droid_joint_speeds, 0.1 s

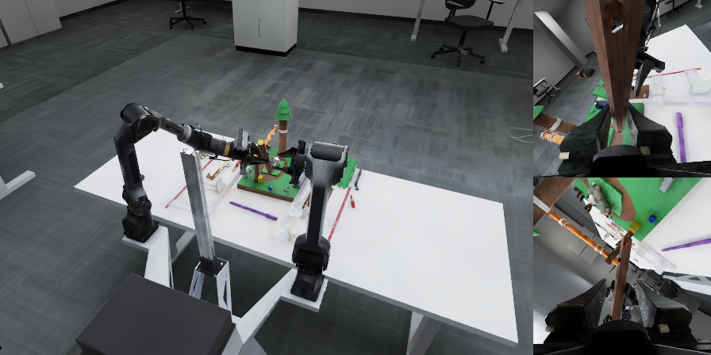R joints 5 104 -56 84 62 11, 342 -74 186, 16 93 -33, -79 -8 -60, 47. L joints -28 94 -46 58 -37 -15, 330 -14 199, 46 -81 -35, -84 -28 -46, 24. Camera -614 -423 926, 72 31 -62, 38 -92 -1

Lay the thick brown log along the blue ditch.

[0.00, 0.00, 0.00, 0.00, 0.00, 0.00, 0.54, 0.08, 0.12, -0.10, 0.32, -0.22, 0.27, 1.00]
